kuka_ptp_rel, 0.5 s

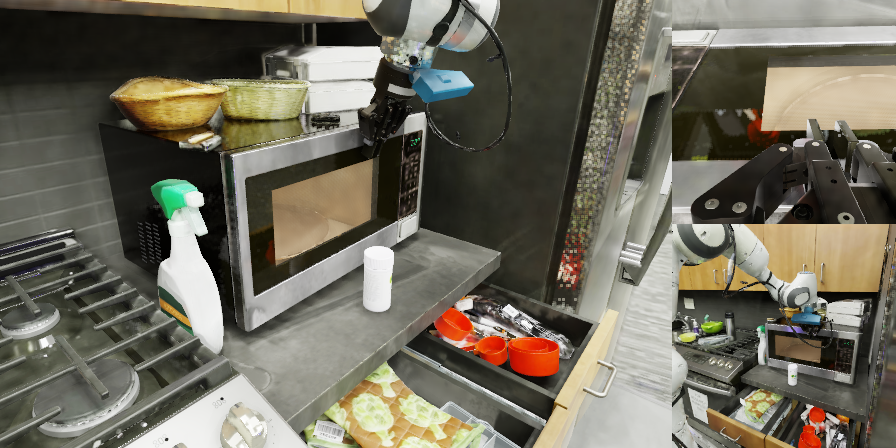R joints -4 14 -12 -111 18 145 -31, 674 -162 270, 35 2 -94, -6 100 0, 16. Camera 147 451 451, 66 -65 -38, -70 -71 1

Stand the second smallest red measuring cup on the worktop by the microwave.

PTP_REL {A1 -3.96, A2 -5.58, A3 -0.03, A4 -13.11, A5 5.55, A6 2.14, A7 -15.83}
GRIP(15.1)
